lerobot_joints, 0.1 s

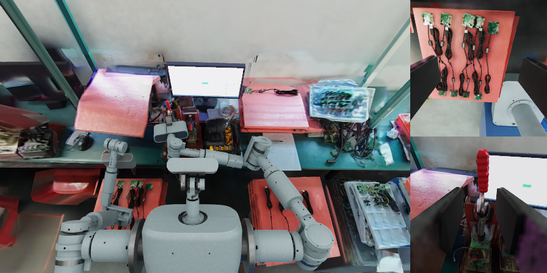R joints 28 108 14 -72 -3 79 73, 644 152 418, 94 18 -28, 19 -98 0, 34. L joints -154 -88 102 -113 -7 132 -16, 446 415 150, -1 2 -100, 1 -100 -2, 88. Camera -121 -42 1389, 55 0 -84, 0 -100 0
{"right_j1.pos": 28.3, "right_j2.pos": 108.5, "right_j3.pos": 13.7, "right_j4.pos": -71.9, "right_j5.pos": -2.8, "right_j6.pos": 79.3, "right_j7.pos": 73.2, "right_grip.pos": 38, "left_j1.pos": -154.3, "left_j2.pos": -88.2, "left_j3.pos": 102.4, "left_j4.pos": -113.1, "left_j5.pos": -6.5, "left_j6.pos": 131.6, "left_j7.pos": -16.4, "left_grip.pos": 100}

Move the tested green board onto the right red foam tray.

{"right_j1.pos": 26.1, "right_j2.pos": 108.0, "right_j3.pos": 13.1, "right_j4.pos": -78.2, "right_j5.pos": 0.8, "right_j6.pos": 85.8, "right_j7.pos": 72.7, "right_grip.pos": 39, "left_j1.pos": -154.3, "left_j2.pos": -88.2, "left_j3.pos": 102.4, "left_j4.pos": -113.1, "left_j5.pos": -6.5, "left_j6.pos": 131.6, "left_j7.pos": -16.4, "left_grip.pos": 100}
